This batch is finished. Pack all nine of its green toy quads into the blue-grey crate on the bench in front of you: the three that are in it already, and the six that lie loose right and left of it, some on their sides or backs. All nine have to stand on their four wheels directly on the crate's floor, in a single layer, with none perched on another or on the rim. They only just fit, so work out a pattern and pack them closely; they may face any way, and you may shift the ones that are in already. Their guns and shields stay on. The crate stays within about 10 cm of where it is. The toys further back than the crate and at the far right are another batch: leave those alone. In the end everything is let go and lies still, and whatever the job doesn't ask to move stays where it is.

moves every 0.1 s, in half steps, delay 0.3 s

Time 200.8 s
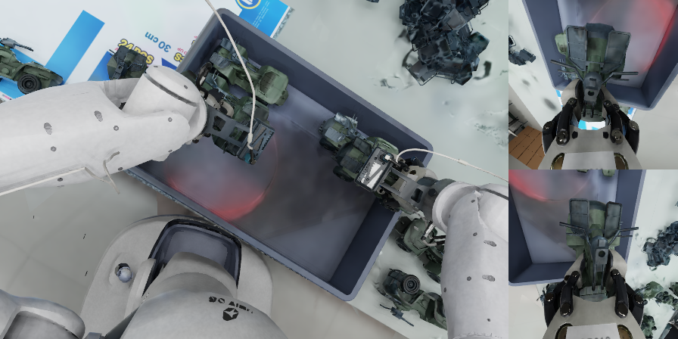C582 R583685260475590536550481584032e561587182 L507685283533593517452532418026e419597244

R493494508e508496488 L509498487500504500490
R491494509e513496485 L509498487
R491492509 L509496491
R496492506 L508496494
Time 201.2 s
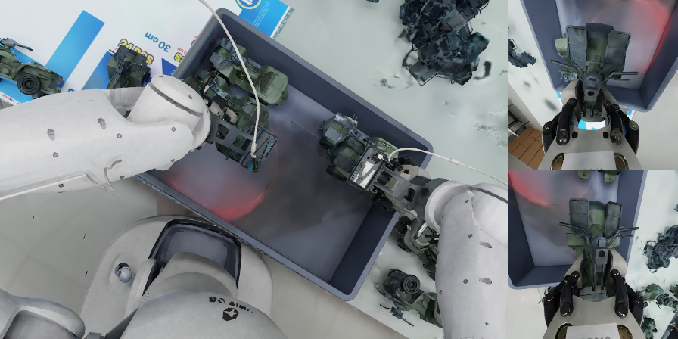C582 R581685261476590536550480584032e561587181 L508685281534593517451532419026e419597244

R502494505 L505496498
R502494505 L504496498
R502494505 L504496500
R504494505 L504496500
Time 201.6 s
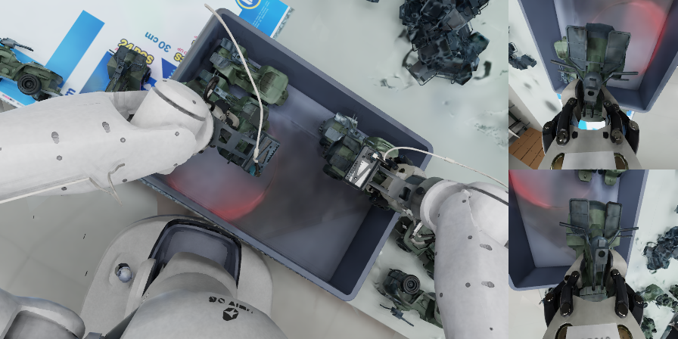C582 R579685261475590536550480584032e562587180 L509685279534593516451532419026e420597244

R504496505 L503496501
R502496504
hold
hold
hold
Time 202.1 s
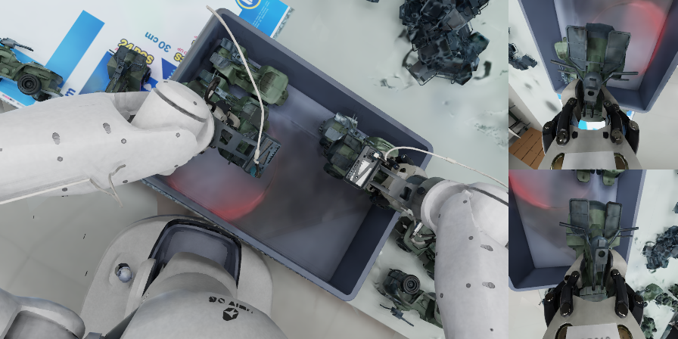C582 R580685261475590537551480584032e563587180 L509685279534593516450532419026e420597244

hold
R501508502497498503490
R501516502494494505490
R502544499495496504490
R498564501
R495576494e538518527
R495578494e543520527
